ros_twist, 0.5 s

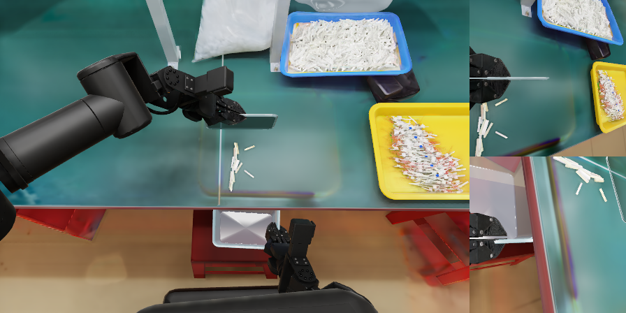R 281 -87 -65, 63 14 -76, -4 -98 -21, 5. L 524 7 108, 11 -65 -76, -99 0 -14, 5. Camera 148 2 847, 35 2 -94, 1 -100 -2

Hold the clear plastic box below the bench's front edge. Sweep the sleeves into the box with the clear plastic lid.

right_twist: {linear: {x: 0.000, y: 0.022, z: 0.001}, angular: {x: 0.00, y: 0.00, z: -0.01}}
right_gripper: {position: 0.000}
left_twist: {linear: {x: -0.030, y: 0.016, z: 0.001}, angular: {x: 0.00, y: 0.00, z: 0.00}}
left_gripper: {position: 0.000}
